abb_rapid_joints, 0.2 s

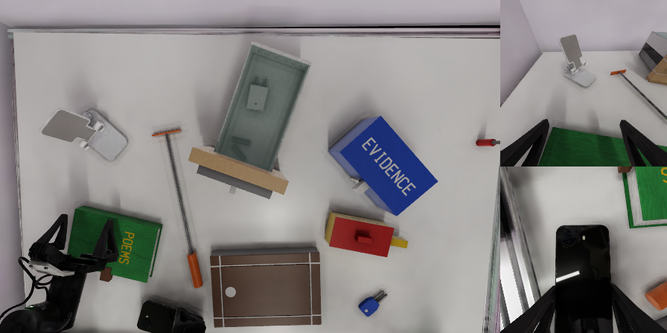R joints 80 144 118 -35 4 6, 115 189 31, 15 47 -87, 95 -30 0, 72. L joints -5 98 15 62 1 -1, 373 363 74, 93 -10 -36, -10 -99 2, 94. Camera 537 8 599, -8 2 -100, 0 -100 -2
T_ROB_R: MoveAbsJ [79.8,144.0,118.2,-34.8,4.1,6.3], vmax, fine, tool0;
T_ROB_R: g_MoveTo 71.8;
T_ROB_L: MoveAbsJ [-4.9,98.4,15.4,62.0,0.8,-1.2], vmax, fine, tool0;
T_ROB_L: g_MoveTo 94.4;

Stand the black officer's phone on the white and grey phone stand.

T_ROB_R: MoveAbsJ [77.4,139.0,122.0,-39.1,-0.9,9.6], vmax, fine, tool0;
T_ROB_R: g_MoveTo 58.5;
